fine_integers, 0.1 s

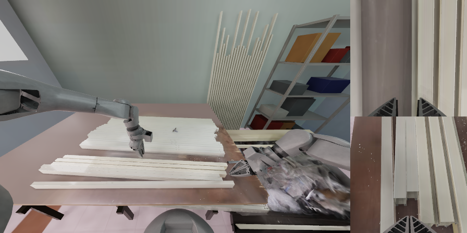R 343 -294 79, 4 54 -84, 100 -7 0, 0. L 476 254 72, 1 0 -100, -100 6 -1, 21. Base. Camera 52 26 652, 84 0 -54, 0 -100 0
34312,-29442,7915,-19689,-18319,-5855,0,47568,25368,7211,-21503,22813,-110,2130,0,0,0

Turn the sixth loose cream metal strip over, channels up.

34312,-29412,7922,-19677,-18353,-5819,0,47534,25397,7450,-21496,22810,-111,2400,0,0,2
